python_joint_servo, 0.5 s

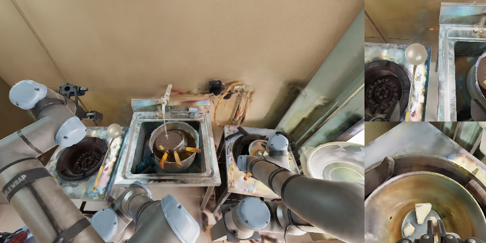R joints -99 -82 -150 -17 69 42, 330 -588 92, 29 -41 -87, -82 -58 0, 9. L joints -44 -54 -110 -85 71 42, 376 375 428, 48 2 -88, 1 -100 -2, 88. Camera -112 -6 951, 65 -4 -76, -7 -100 -1
right.servo_j([-1.724, -1.425, -2.614, -0.295, 1.205, 0.726])
right.gripper.move(0.009)
left.servo_j([-0.769, -0.938, -1.913, -1.483, 1.238, 0.733])
left.gripper.move(0.088)

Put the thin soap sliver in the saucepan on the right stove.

right.servo_j([-1.731, -1.450, -2.619, -0.267, 1.204, 0.726])
right.gripper.move(0.000)
